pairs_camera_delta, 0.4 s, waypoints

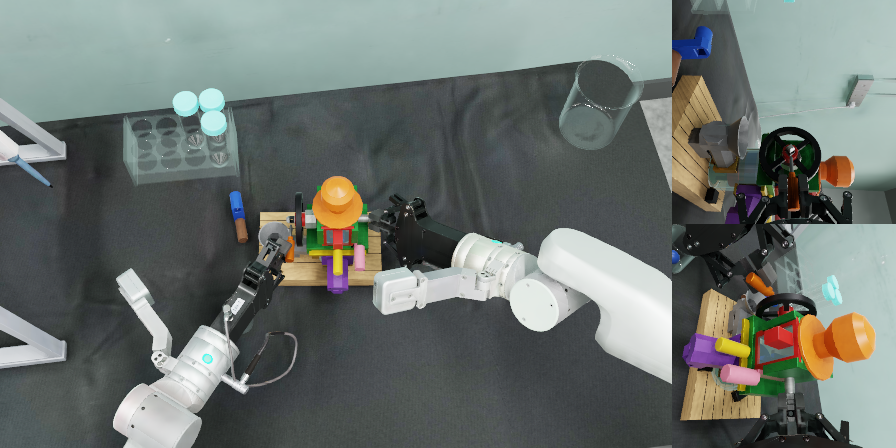R 56 -3 1065, -71 -30 64, 0 -90 -43, 7. L -69 35 1050, 51 -75 42, 1 -48 -87, 10. Camera 1083, 0 -44 -90

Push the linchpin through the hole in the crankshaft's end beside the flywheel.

R: position x=+2 y=+3 z=+2 rotation rx=+17.2 ry=+0.2 rz=+0.3 grip=-7 | L: position x=+0 y=+0 z=+0 grip=-10
